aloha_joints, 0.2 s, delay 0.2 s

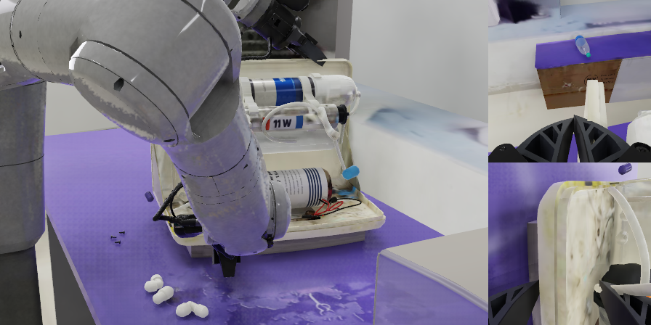R joints 10 -16 -58 -116 -39 -17 -16, 315 -105 54, 24 84 -49, 16 46 87, 47. L joints 142 59 -139 -99 -143 8 36, 609 87 283, 79 -15 -60, -20 -98 -1, 10. Camera -54 -954 468, 41 86 -31, 90 -43 1
[2.475, 1.028, -2.422, -1.734, -2.489, 0.140, 0.637, 0.11, 0.170, -0.277, -1.007, -2.028, -0.677, -0.293, -0.276, 0.53]

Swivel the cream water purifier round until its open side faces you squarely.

[2.464, 1.032, -2.434, -1.732, -2.492, 0.133, 0.640, 0.00, 0.170, -0.277, -1.002, -2.031, -0.675, -0.293, -0.292, 0.51]
